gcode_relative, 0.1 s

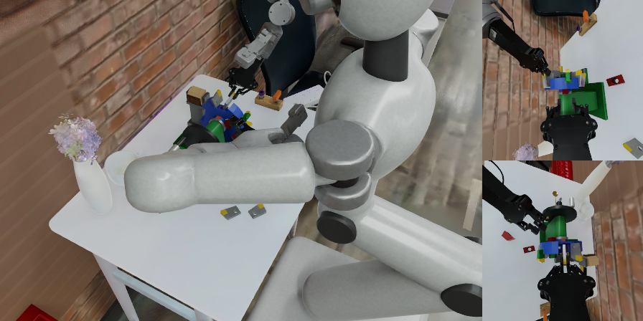R 399 -124 225, 31 50 -81, 93 0 36, 7. L 339 -32 191, 76 -49 -42, -49 -1 -87, 27. Camera -76 710 983, 32 -60 -73, -88 -47 0

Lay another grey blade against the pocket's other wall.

T1 G91 G1 X-0.9 Y0.7 Z-0.6 A0.0 B0.0 C0.0 S0.0
T2 G91 G1 X0.0 Y0.0 Z0.0 A0.0 B0.0 C0.0 S27.2
